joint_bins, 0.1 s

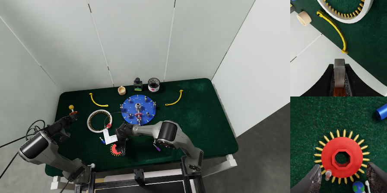R joints 66 121 -77 18 39 -52, 139 119 55, -9 31 -95, 97 25 -1, 59. L joints 44 96 -35 -79 54 -96, 319 379 137, 71 -42 -57, -9 74 -67, 12. Camera -141 -42 1051, 53 -3 -85, -8 -100 -1

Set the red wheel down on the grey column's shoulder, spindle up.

129 131 128 129 126 127 151 128 128 128 128 128 128 1
